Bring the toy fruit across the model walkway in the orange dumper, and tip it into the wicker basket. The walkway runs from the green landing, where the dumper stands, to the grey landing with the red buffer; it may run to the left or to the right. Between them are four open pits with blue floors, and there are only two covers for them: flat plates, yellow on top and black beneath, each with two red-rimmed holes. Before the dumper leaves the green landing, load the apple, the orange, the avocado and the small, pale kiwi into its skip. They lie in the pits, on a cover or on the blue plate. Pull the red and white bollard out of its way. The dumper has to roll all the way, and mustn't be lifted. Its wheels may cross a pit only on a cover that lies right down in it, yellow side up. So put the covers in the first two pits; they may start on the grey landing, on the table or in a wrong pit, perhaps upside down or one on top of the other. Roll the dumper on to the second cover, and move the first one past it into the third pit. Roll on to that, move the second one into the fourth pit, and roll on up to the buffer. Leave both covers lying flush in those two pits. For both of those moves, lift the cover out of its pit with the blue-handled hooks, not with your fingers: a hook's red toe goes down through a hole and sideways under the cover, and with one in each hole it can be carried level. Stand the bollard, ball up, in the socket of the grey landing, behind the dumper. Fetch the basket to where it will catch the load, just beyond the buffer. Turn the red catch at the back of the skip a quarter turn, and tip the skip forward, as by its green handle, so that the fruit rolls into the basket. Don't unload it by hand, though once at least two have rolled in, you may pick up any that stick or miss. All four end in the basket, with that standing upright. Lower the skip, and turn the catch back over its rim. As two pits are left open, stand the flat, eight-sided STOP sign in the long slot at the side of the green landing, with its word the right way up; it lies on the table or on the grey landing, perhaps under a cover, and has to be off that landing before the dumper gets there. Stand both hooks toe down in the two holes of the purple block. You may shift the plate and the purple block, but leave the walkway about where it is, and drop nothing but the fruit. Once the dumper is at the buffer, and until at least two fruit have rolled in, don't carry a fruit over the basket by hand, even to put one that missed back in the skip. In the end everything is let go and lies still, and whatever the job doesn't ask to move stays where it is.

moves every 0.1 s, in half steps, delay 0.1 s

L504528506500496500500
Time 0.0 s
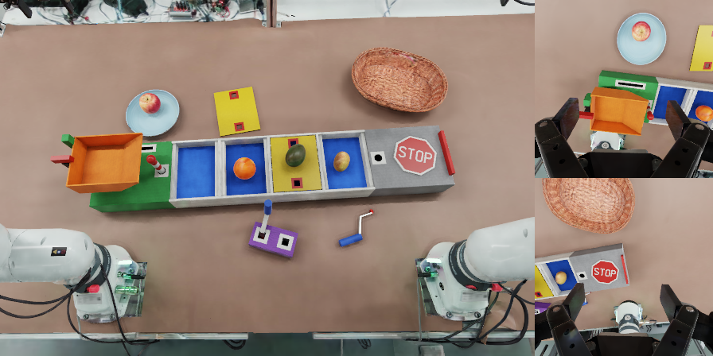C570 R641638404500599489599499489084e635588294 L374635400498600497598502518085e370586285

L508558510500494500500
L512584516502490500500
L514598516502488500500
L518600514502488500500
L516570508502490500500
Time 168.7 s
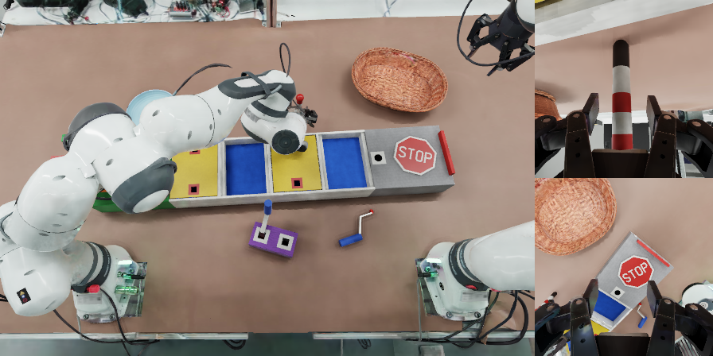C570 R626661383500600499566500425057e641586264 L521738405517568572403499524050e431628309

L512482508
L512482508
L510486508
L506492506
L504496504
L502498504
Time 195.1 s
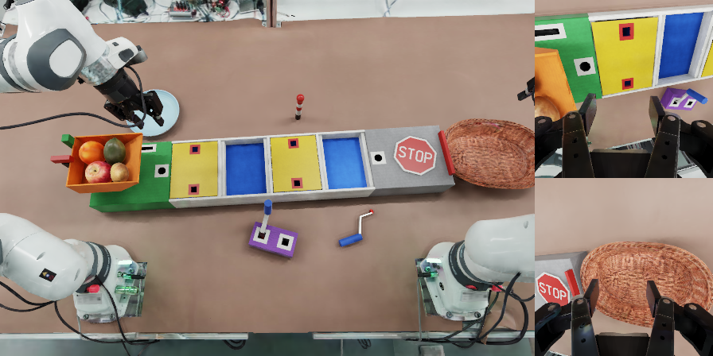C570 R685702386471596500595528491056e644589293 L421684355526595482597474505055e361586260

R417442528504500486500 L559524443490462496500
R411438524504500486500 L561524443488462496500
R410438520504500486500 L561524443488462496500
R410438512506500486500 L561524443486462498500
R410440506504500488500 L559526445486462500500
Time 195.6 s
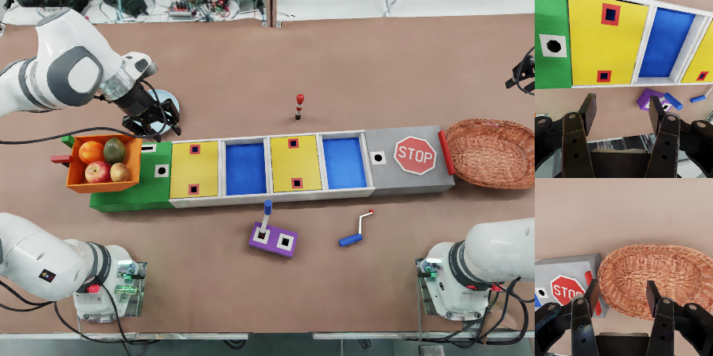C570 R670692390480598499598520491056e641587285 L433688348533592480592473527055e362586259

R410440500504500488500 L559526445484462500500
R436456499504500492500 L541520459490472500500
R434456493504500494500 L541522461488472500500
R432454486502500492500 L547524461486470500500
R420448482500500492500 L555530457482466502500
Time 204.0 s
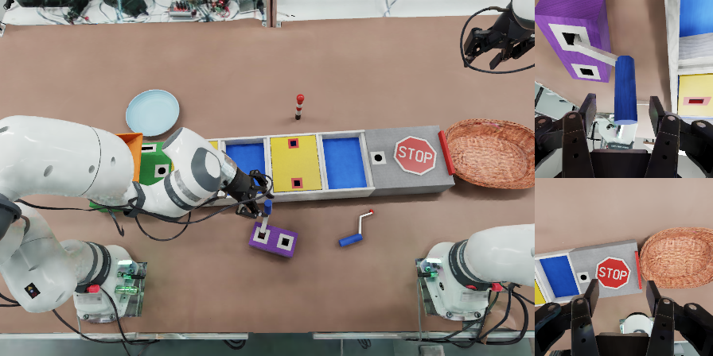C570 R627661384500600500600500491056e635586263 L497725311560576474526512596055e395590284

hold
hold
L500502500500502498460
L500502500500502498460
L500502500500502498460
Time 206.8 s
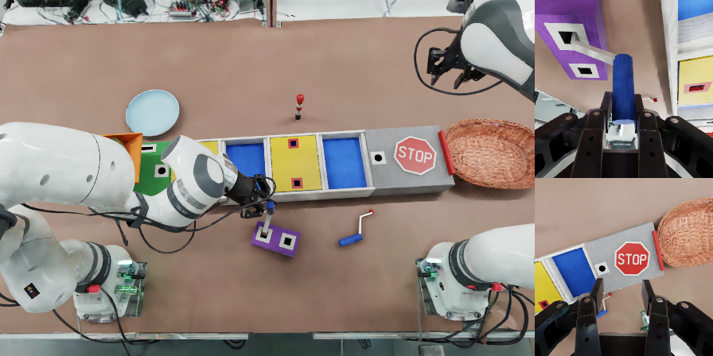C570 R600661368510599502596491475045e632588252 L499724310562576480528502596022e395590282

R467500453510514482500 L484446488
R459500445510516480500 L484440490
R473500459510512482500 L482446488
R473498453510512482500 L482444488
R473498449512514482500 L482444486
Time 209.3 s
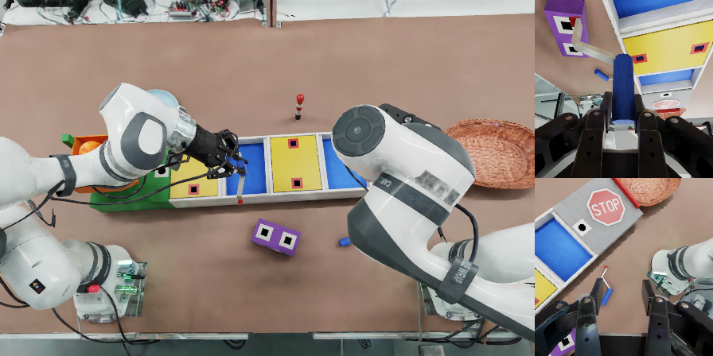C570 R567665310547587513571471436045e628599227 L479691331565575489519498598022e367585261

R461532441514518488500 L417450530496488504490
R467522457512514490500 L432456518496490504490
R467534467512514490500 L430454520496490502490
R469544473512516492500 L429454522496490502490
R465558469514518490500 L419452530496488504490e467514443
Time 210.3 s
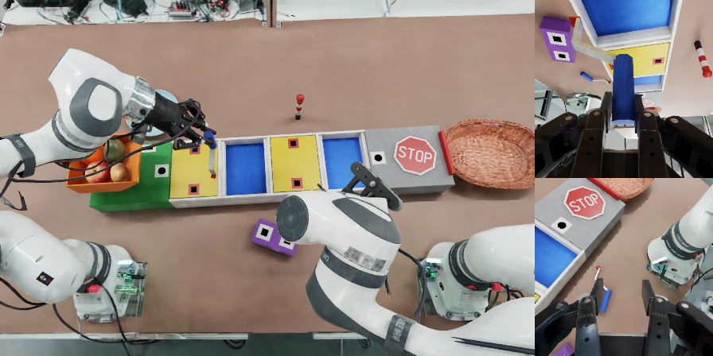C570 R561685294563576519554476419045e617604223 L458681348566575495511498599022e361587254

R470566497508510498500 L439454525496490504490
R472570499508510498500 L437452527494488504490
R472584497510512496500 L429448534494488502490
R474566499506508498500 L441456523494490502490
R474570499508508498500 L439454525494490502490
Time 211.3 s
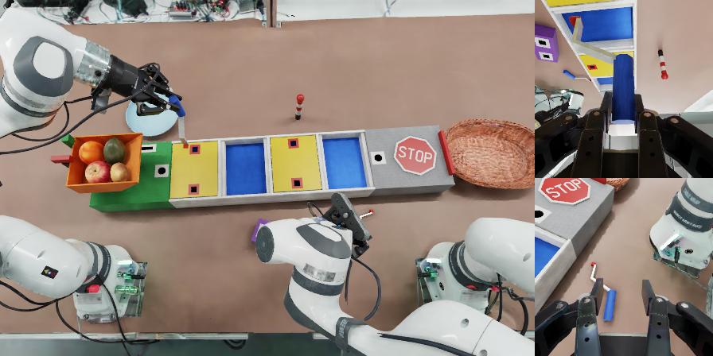C570 R560713291572567518540480411045e600612223 L438669365567574501502497600022e360587253

R464582503518508494500 L431456536492488504490
R466564507516504496500 L445466527492490504490
R466568511516504494500 L451472525492490506490
R464568511516502494500 L460478521492492506490
R462568507516504496500 L464482521490492506490
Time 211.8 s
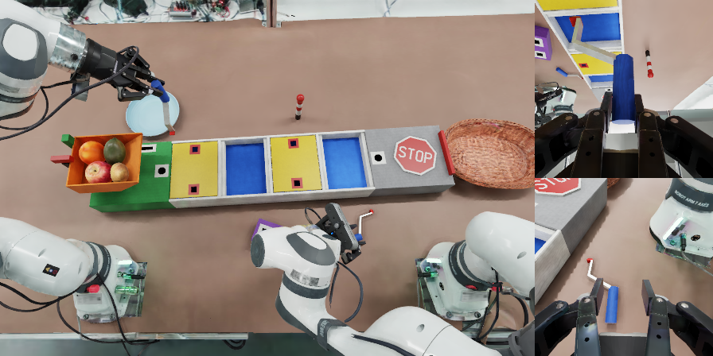C570 R559726289577561518534485407045e591621220 L429662372567574505497496600022e360587253

R462564505514502496500 L466484519490492506490
R464546507512500498500 L472490513490494506490
R464536507510500500500 L480494504490494508490
R464530503508500500500 L486498498490496508490
R466528499 L490498494490496506490
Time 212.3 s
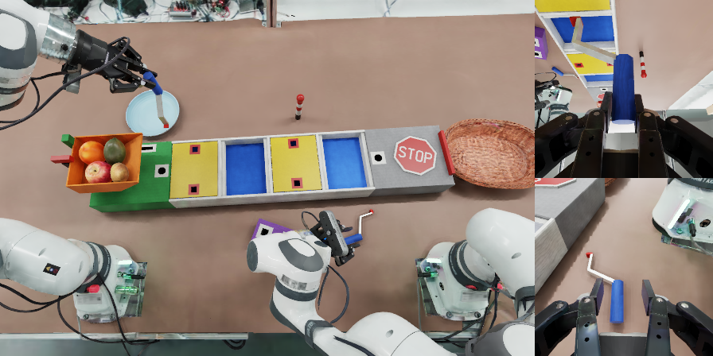C570 R558735290580557520531490405045e585630218 L426661375567574506496496600022e360587255

R466524499504500502500 L490498492490496506490
R468522499504500500500 L490498492492496506490
R468520499 L490498494492496506490
R468520499504500500500 L490498494492496506490
R470520497504502500500 L490498494492496506490
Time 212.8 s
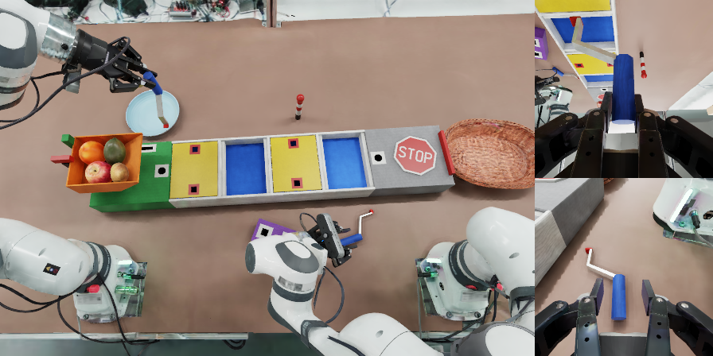C570 R558740290581556520529492405045e582634218 L426661375567574505496496600022e360587255

R470514497 L490498494492496506490
R472508499 L490498494492496506490
R472504499 L492496494492496504490
R472502497 L496496494494496504490
R472500495 L500498496
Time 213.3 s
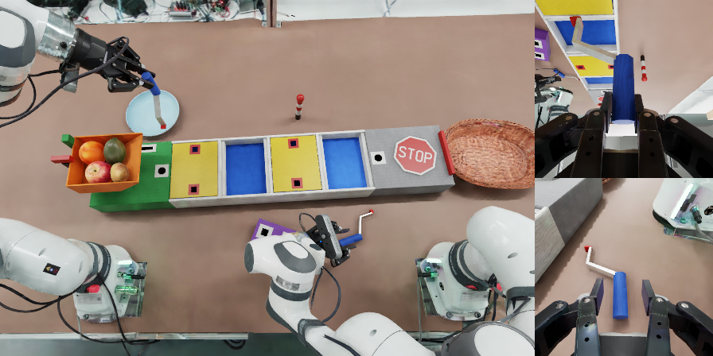C570 R558741290581555520528493404045e581636218 L424660375565575504495499600022e360587255

R472500495 L502500496
R474500497 L502500496
R480500500 L504500494
R482500500 L504500494
R484500500 L504498496
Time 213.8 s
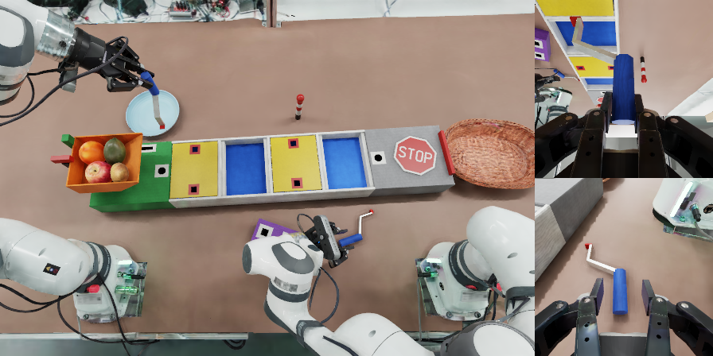C570 R556741289581555520528493404045e581636218 L424661375565576504494499600022e360587255

R484500500 L504498496
R482500500 L504498496
R482500500 L504498496
R482502500 L504498496
R484502500 L504498496
R484500500 L504498496
R484500500
R484500500
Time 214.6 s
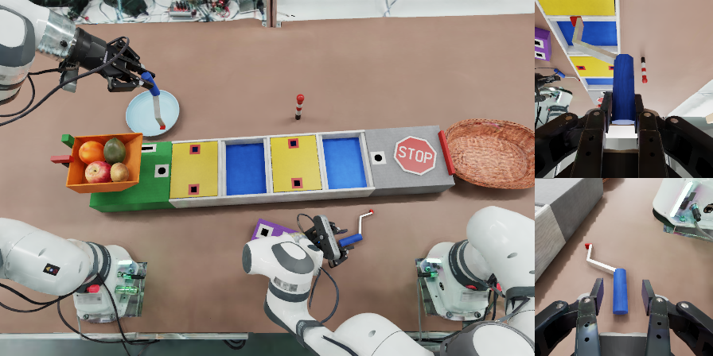C570 R556741289581555520528493404045e580637218 L425660375565576504494500600022e360587255

R484500500
R484500500
R486500500
R490500502
R494500502
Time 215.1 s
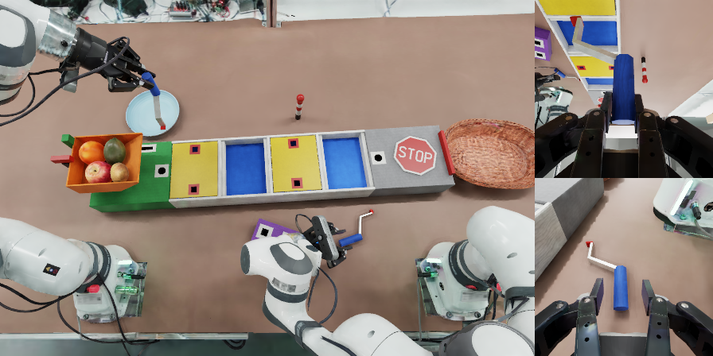C570 R554741289581556520529493404045e580637218 L425660375565576504494500600022e360587255

hold
hold
hold
R510516500
R516530500500498500500
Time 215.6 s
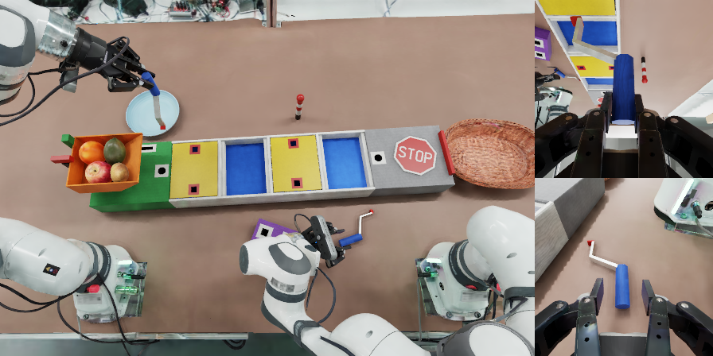C570 R554742289581556520528493404045e580638218 L425660375565576504494500600022e360587255

R520536502
R520542504
R518542508
R514538508
R510528508
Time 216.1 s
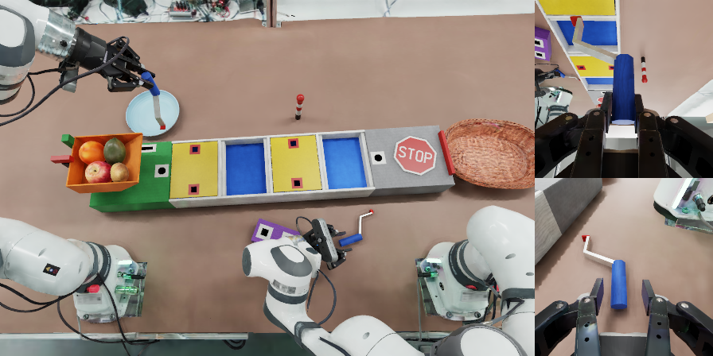C570 R556748289581554520528493404045e579641217 L425660375565576504494500600022e360587255

R508524506
R504522506
R504524504
R502524504
R502524504
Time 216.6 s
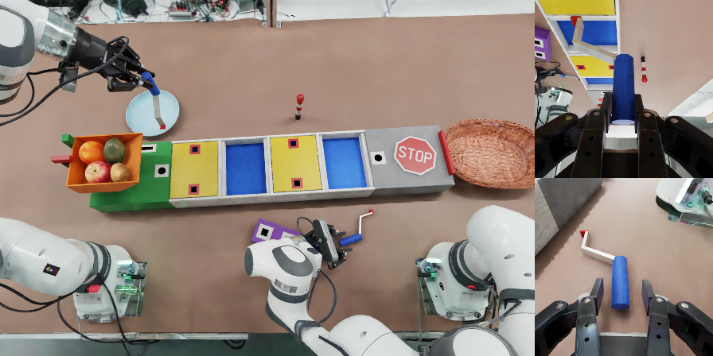C570 R557751289581554520528493404045e578644217 L425660375565576504494500600022e360587255

R502518504
R500514502
R498510502
R498508502500496504500
R496506502500496504500
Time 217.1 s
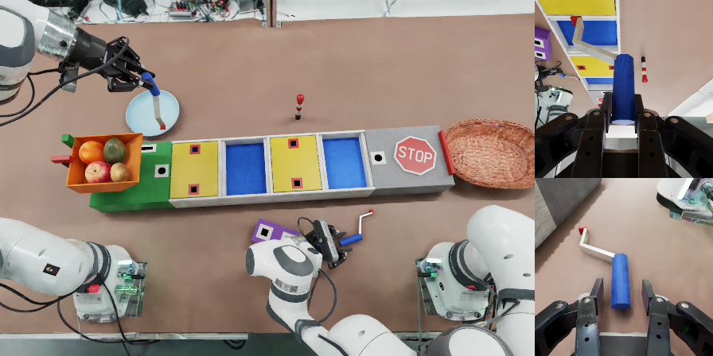C570 R557753290581554520528494404045e578645217 L425660374565576504494500600022e360587255

R498506502
R498506500
R498506500
R498506500
R498506500
R498506500
R500504500
hold
R504500498
R504498498
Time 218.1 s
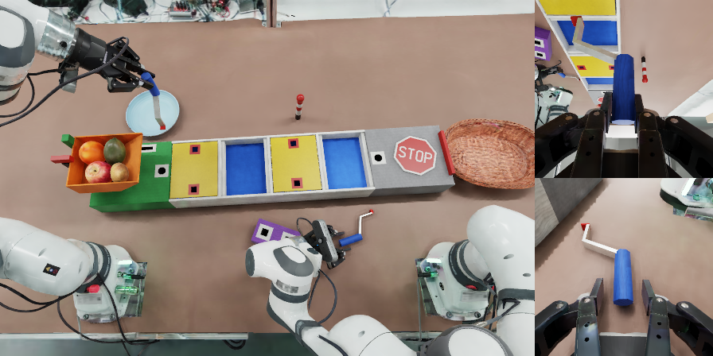C570 R556754290580555522530494405045e578645217 L425660374565576504494500600022e360587255

R506498498
R506496498
R506496498
R506496498
R506496498
R506496498
R506496498
R504496498
R502496498
R500496498
R500496498
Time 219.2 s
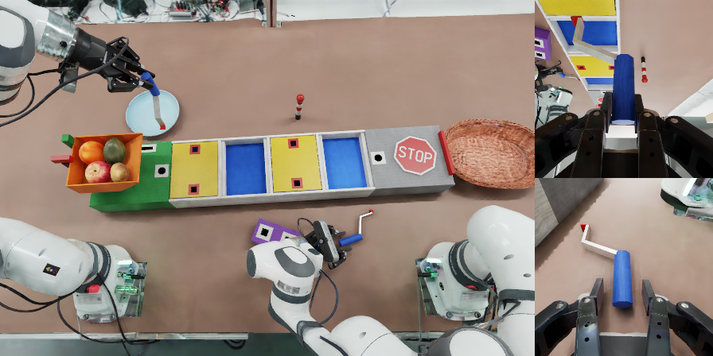C570 R557754290580555522530494405045e578645216 L425660374565576504494500600022e360587255

R498496498498500502460
R498496498498500502460
R498496498498500500460
R500496496498500500472
R500496496498500500477
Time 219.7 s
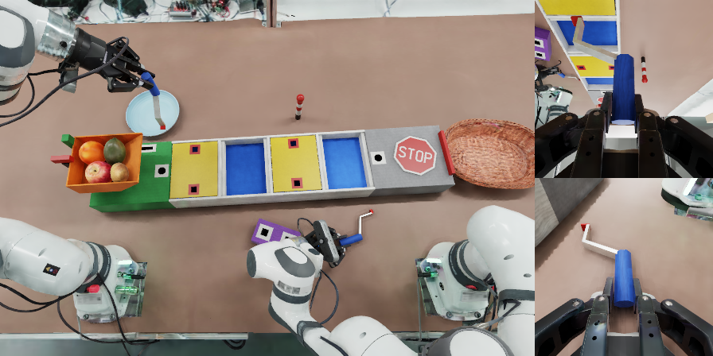C570 R557754290580555522530495405022e578645216 L425660374565576504494500600022e360587255

R500496496498500500477
R500496498498502500477
R500496498
R500496498
R500496498
R500496498
R500496498
R500496498
R500496498
R500496496
R500496496
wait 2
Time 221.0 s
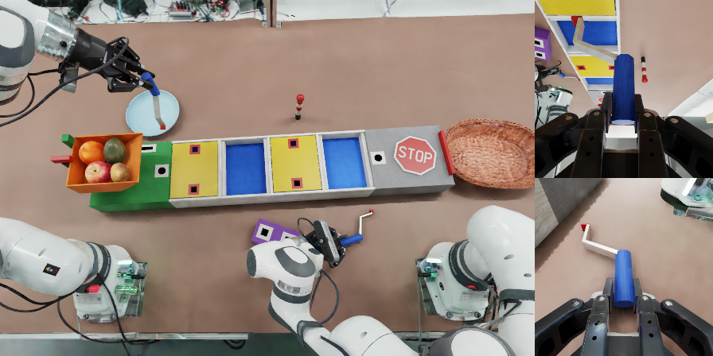C570 R557754290580556522530494405022e579644216 L425660374565576504494500600022e360587255

hold
hold
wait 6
R498474500 L528510503
R498446500 L554520505500502498490
R496426502498498504490 L580530508
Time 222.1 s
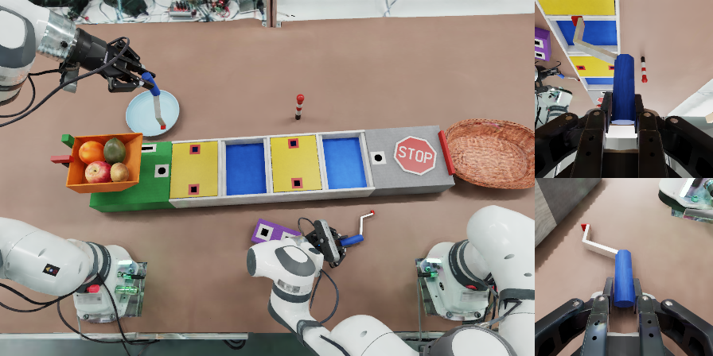C570 R557752289581556520528494404022e579642217 L426661374565576504494499600022e360587255

R496414504498496506490 L598536512496502498490
R502412504500494506490 L604540520
R510436502500494504490 L577534524
R510438504500494508490 L579534528496502498490
R510436508500494514490 L583530530
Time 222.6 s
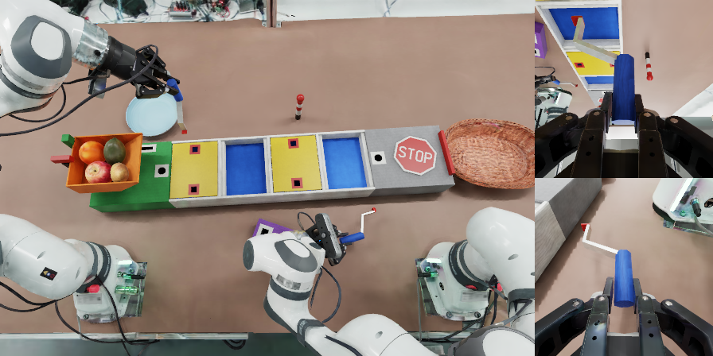C570 R555739289578561517527493404022e584634217 L441666373564577503496499600022e362586260

R506426514498494520490 L597532532
R506440512500492516490 L579526530
R502446512498492520490 L583530530494502498490
R500452512497492524490 L587532532494502498490
R496448516497492530490 L599534532494502496490
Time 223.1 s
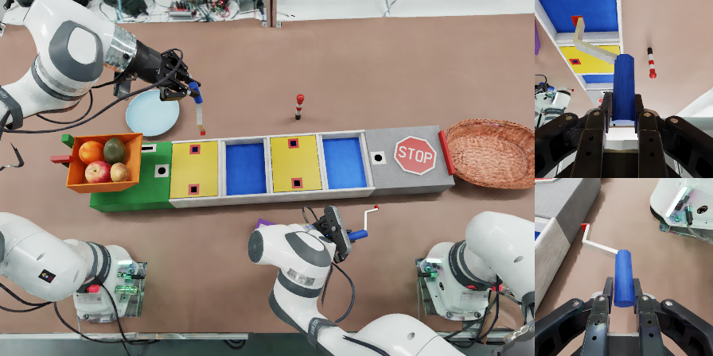C570 R554728290570570515527493404022e592625216 L453671375564577503497499600022e367585267

R500460514497492524490 L583528530496502496490
R500458510495494524490 L587532530494502496490
R496458510495494528490 L589534530494502496490
R490452512495494532490 L601536532494500496490
R492464508497494526490 L583532530
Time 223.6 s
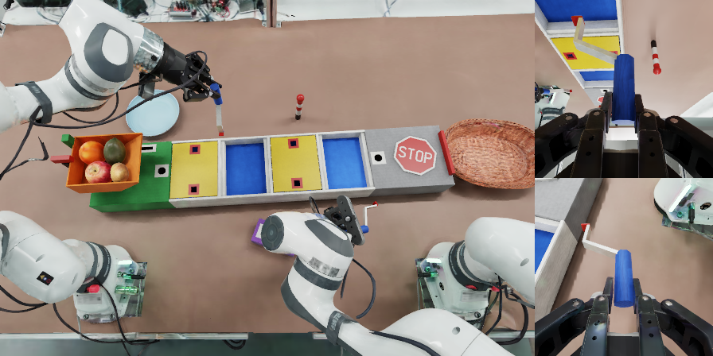C570 R554719292558581513528495404022e601616217 L467675376565576501499500600022e373585275

R490464504495494528490 L587534530
R486462504495494530490 L591536530496500496490
R482454506495496534490 L603540530496502496490
R484464504495496528490 L585534526494502496490
R482462502495496530490 L589538528494500496490
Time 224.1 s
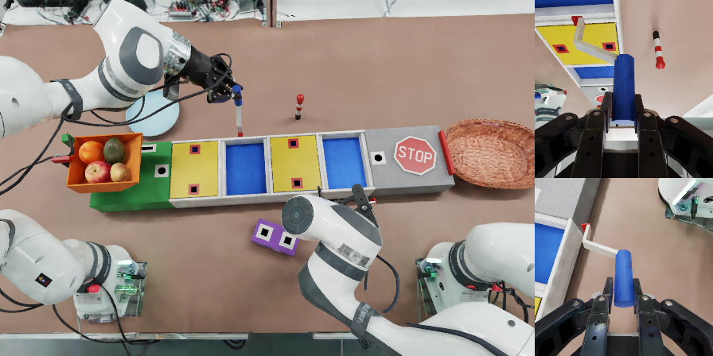C570 R553711294545589509528495404022e611610218 L480680378564577500501500600022e380587283

R478462504495496532490 L593540530494500496490
R476452505495496536490 L603542530494500496490
R480462506497496530490 L585536526494500496490
R478460507499496530490 L589538528494500496490
R474460509499496532490 L593540528494500496490
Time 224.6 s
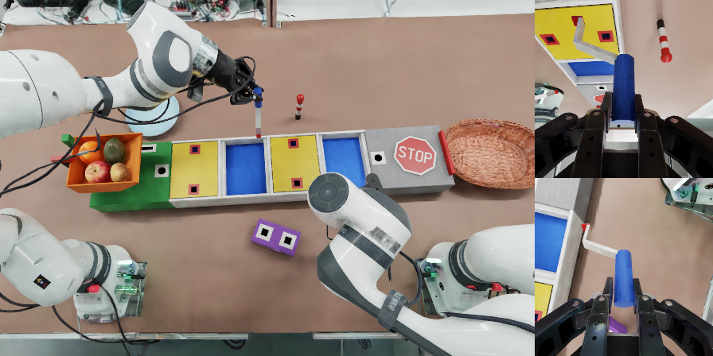C570 R552705294530595503528494404022e620607218 L493684379564577499502500600022e387590290

R470452513499496536490 L603544528494500496490
R476458513503496530490 L585538526494500496490
R472458517503496532490 L587546528494500496490
R466460521503496536490 L589550530494500496490
R463460525503496538490 L589550528494500496490
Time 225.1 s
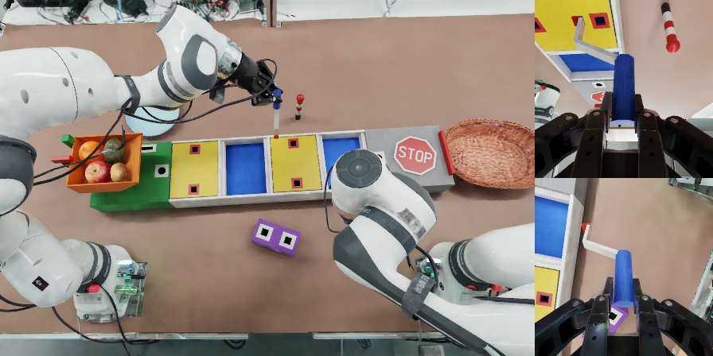C570 R548700296514599496528493404022e625605220 L507688381565576498503501600022e395594297

R455460535503498544490 L579560526
R447460543501498550490 L567568526
R437466553501500554490 L547576523
R431472556499500556490 L536580521
R427480558497500556490 L526562519
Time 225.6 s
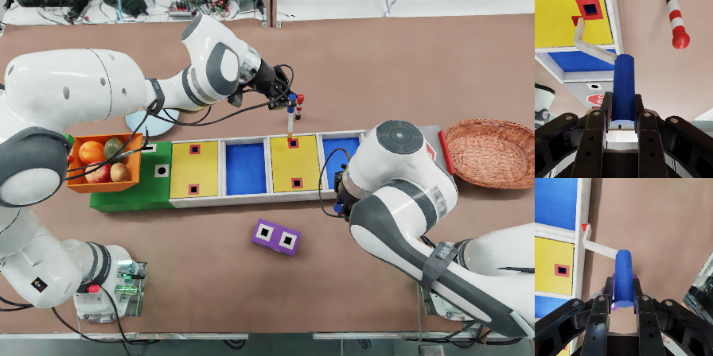C570 R539696304485599492528496404022e628602223 L516697382564576497503502600022e402599303

R421484558493498554490 L520542516
R419486556491498554490 L518524514498502494490
R421486554489498550490 L516516514498504494490
R435486543491498540490 L516514512498504494490
R445498533495498530490 L514518512498504494490
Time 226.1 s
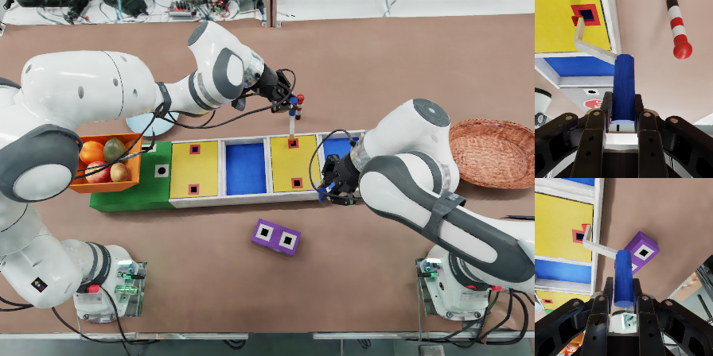C570 R529696313456589485528497404022e626596232 L517700383564577497502502600022e403601305

R453504525500498522490 L514520510498504494490
R458504519502498518490 L512520510498504496490
R464496513504498514490 L512520510498504496490
R468496511506498512490 L512520510498504496490
R472494509508498510490 L512520510498504496490
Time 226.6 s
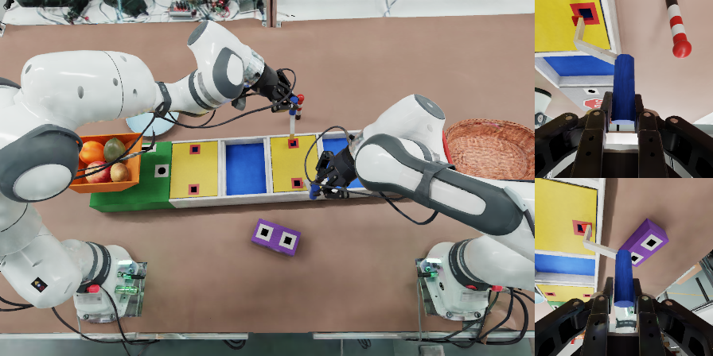C570 R526700316449584481527495404022e624591243 L517700383564577497502502600022e404601305

R474496507510498508490 L512520510498504496490
R476498505510498506490 L512520510498502496490
R478500504510498506490 L510514508
R478502504510498506490 L506508506
R480496506510498506490 L504500502
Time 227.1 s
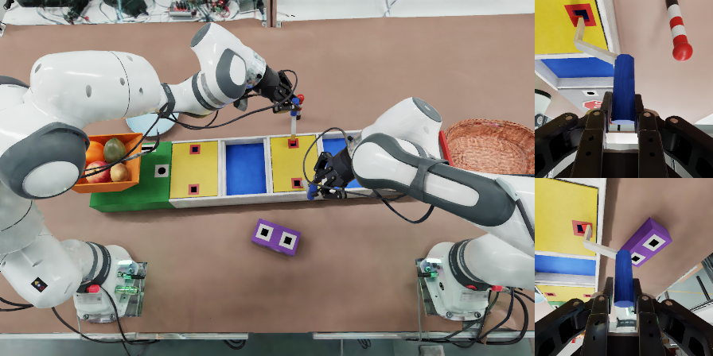C570 R525703316448583481527496404022e624590246 L518703384565576497503502600022e405603307

R480492506508498504490 L500496500
R480486506508498504490 L500494500
R480484506508498504490 L498496500
R480484506508498504490 L498496500
R480484506508498504490
R480484506508498504490
R480484506508498504490
R480484506508498504490
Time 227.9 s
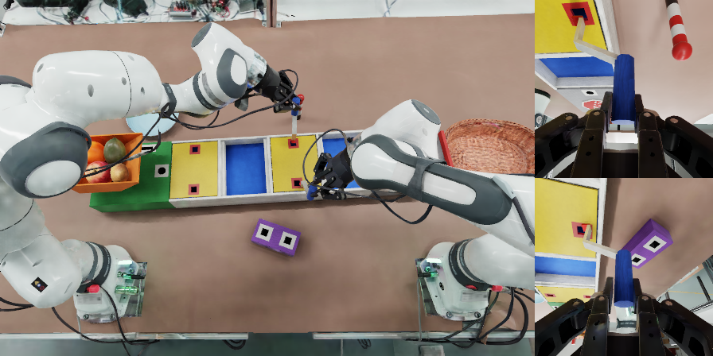C570 R525704316448583482527497404022e623590247 L519703385565576497503502600022e405603307

R482486504506498504490
R486488502
R490492502 L500500496
R492492502
R492492504
R492492502
R492492502
R492492502
R492492502
R492492502
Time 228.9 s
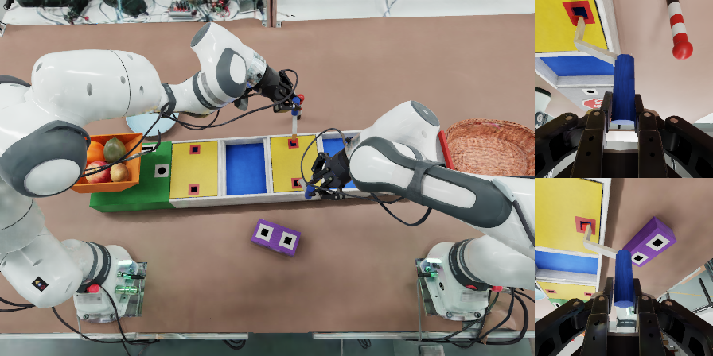C570 R523703317447583484528499404022e624590247 L519703384566575496503503600022e405603307

R492492502
R496496502
hold
hold
hold
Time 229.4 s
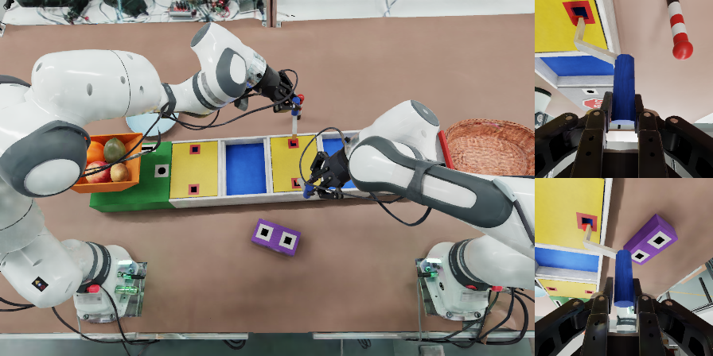C570 R522702317446583484528500404022e623590247 L519703384566575496503503600022e405603307

R498504502 L498504500498500498490
R494510502502502500490 L498508498
R494512502 L498510500
R496510500 L498510500
R498508500 L498510498
R500504502 L498508498
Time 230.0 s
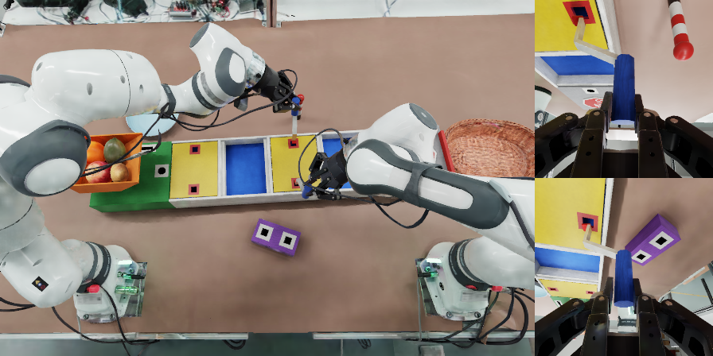C570 R521703317446583485528501404022e623590247 L519703384566575495503503600022e405603308

L498506498
L500506498
L500506500
L500506500
L500506500
L500504500
L500504500
L500504500
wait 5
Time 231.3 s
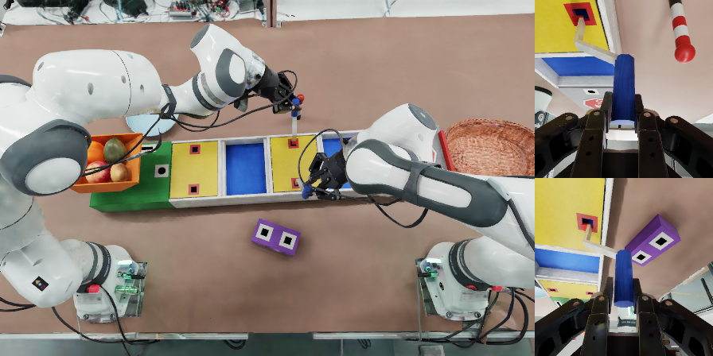C570 R521703317446583485527501404022e623589248 L518704384566575495503504600022e405604308

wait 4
R500504500 L500506502
R500510500 L500510502
R500516500 L500516502
R500520500 L500518502
R500524498 L500520502
R500526498 L500520502
R502524498 L500518502
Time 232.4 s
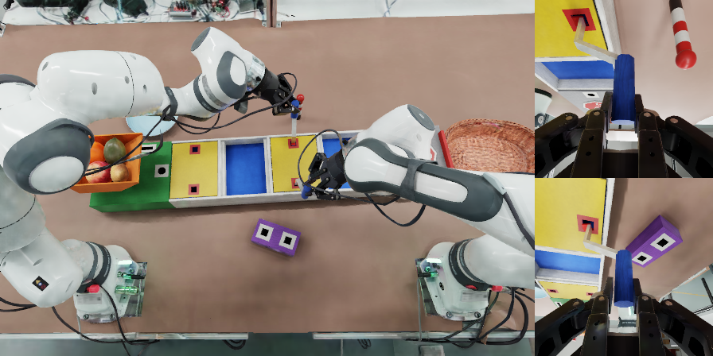C570 R521706317445582485527501404022e622589250 L518707384566575495503504600022e406604309

R502524496 L500518500
R504530496 L502518500
R506536496 L502518500
R508534498 L502514502
R510532498 L500508502
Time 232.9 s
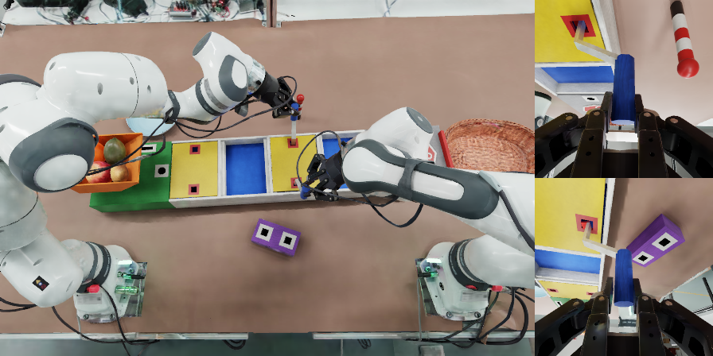C570 R520707317445582486527501404022e621589252 L518710384566575495503504600022e406605310

R508522498 L500502502
R506512498 L502500502
R504506498
R504504498
R504504498
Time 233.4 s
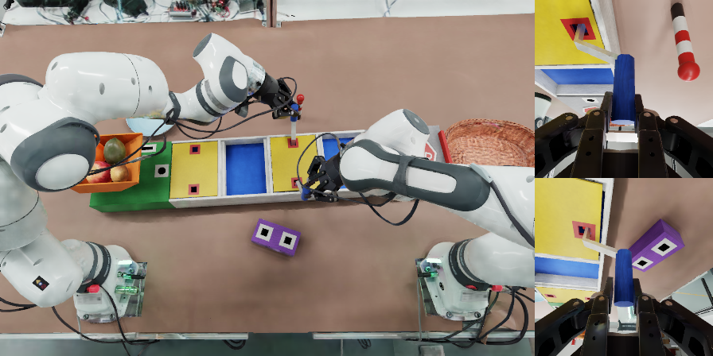C570 R521710317446582485528500404022e621588255 L518711384566575495503504600022e406606310

R504504498
R504504498
R504504498
R504504498
R504502498
R504502498
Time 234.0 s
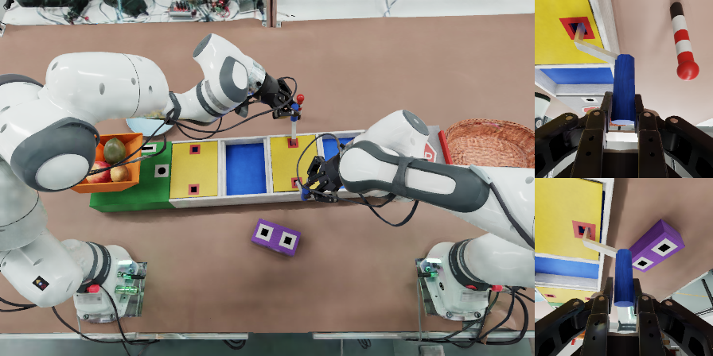C570 R521710317446583485528501404022e620588255 L518711384566575495503504600022e406606310

R506502500
R506502500
R504502506 L500500494
R504502512 L500500488
R502502512 L500500488
R500498514 L498496484
R498494514 L498492484
R498488512 L496484486
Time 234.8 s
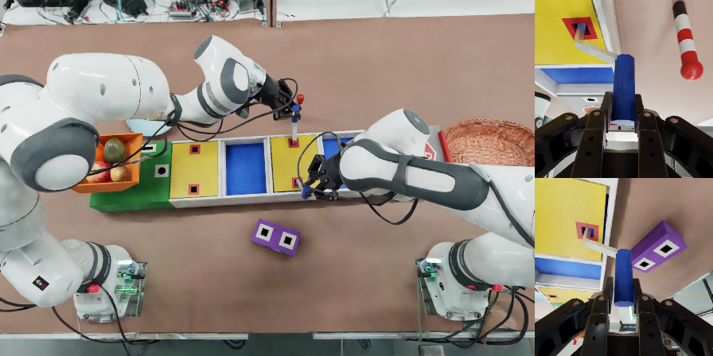C570 R521710319445583486527501404022e620588255 L519711383567574495503504600022e407606310

R498482508 L494476488
R498482506 L494476488
R500484502 L494476488
R502488500 L494476488
R504488500 L494476488
